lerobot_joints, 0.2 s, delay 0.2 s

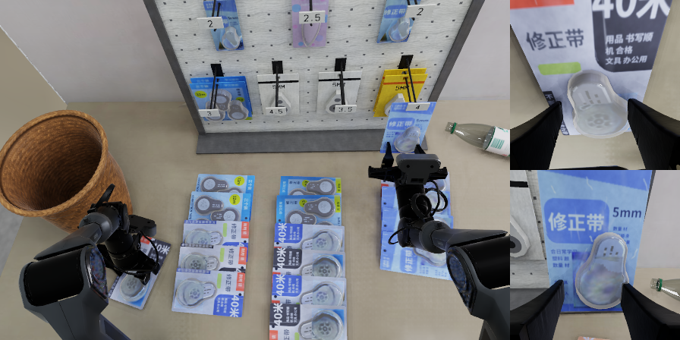R joints 18 120 -47 18 -59 -7, 497 -224 140, 99 0 -15, 0 -100 0, 56. L joints 19 105 -49 13 54 29, 203 410 25, -30 8 -95, -25 -97 0, 65. Camera 4 -2 927, 48 13 -87, 8 -99 -11
{"right_j1.pos": 18.1, "right_j2.pos": 120.3, "right_j3.pos": -47.0, "right_j4.pos": 17.8, "right_j5.pos": -59.1, "right_j6.pos": -6.8, "right_grip.pos": 57, "left_j1.pos": 19.3, "left_j2.pos": 105.5, "left_j3.pos": -49.3, "left_j4.pos": 12.6, "left_j5.pos": 54.5, "left_j6.pos": 29.1, "left_grip.pos": 65}

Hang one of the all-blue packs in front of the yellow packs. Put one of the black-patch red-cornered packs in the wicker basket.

{"right_j1.pos": 17.4, "right_j2.pos": 127.6, "right_j3.pos": -56.7, "right_j4.pos": 17.4, "right_j5.pos": -58.8, "right_j6.pos": -7.2, "right_grip.pos": 15, "left_j1.pos": 19.2, "left_j2.pos": 106.2, "left_j3.pos": -48.3, "left_j4.pos": 13.2, "left_j5.pos": 53.2, "left_j6.pos": 27.8, "left_grip.pos": 24}
